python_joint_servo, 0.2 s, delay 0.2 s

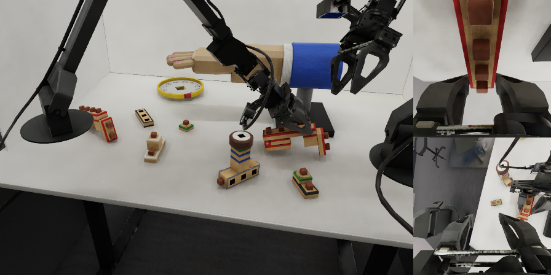R joints 2 -7 34 19 93 -102, 185 -217 236, -49 31 -81, 87 26 -43, 65. L joints -47 34 14 -85 30 -64, 284 -167 89, 0 -74 -68, 100 0 0, 31. Camera -451 -73 476, 84 17 -52, 20 -98 0
right.servo_j([0.029, -0.126, 0.594, 0.336, 1.619, -1.773])
right.gripper.move(0.065)
left.servo_j([-0.826, 0.591, 0.248, -1.483, 0.531, -1.125])
left.gripper.move(0.031)

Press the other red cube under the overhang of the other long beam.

left.servo_j([-0.827, 0.612, 0.247, -1.489, 0.525, -1.117])
left.gripper.move(0.000)
